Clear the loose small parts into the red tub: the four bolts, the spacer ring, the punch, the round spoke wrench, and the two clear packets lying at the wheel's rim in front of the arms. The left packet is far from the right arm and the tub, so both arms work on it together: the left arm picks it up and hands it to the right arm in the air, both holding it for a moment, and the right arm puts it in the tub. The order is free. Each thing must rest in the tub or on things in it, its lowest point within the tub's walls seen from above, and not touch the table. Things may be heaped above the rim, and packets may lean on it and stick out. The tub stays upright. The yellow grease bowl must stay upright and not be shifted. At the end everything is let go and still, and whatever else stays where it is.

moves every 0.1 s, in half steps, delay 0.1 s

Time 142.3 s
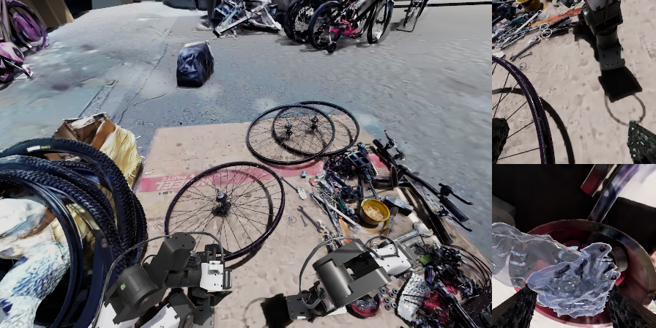C546 R599713297492598482582517554058 L489658296577559524503534406093

R498498500500500498516
R498498500500500500516
R498498500500500500510
hold
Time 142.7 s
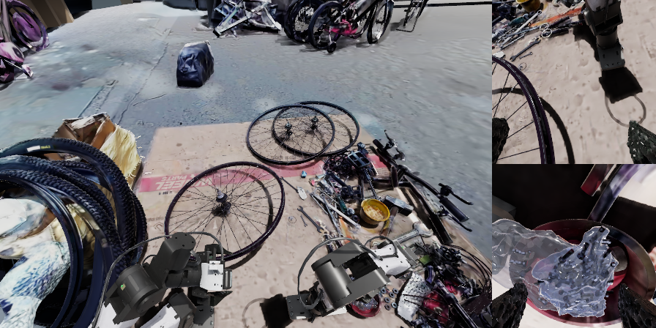C546 R599713297493598482582516554073 L489658296577559524503534406093

hold
hold
R493486497500500498500
R487472494501500494500
R487446496505500483500
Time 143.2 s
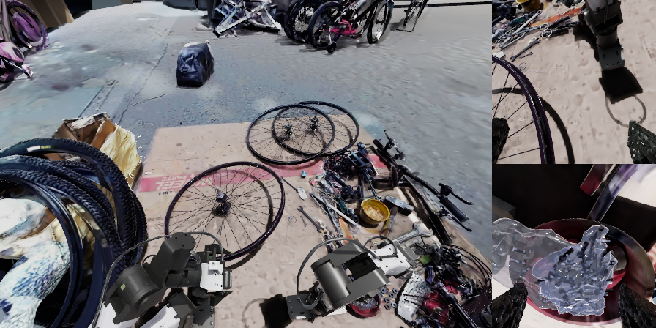C546 R599712297494598483583515554073 L489658296577559524503534406093

R487430496508500476500
R493422497509500472500
R500420500509500470500
R509430503508500474500
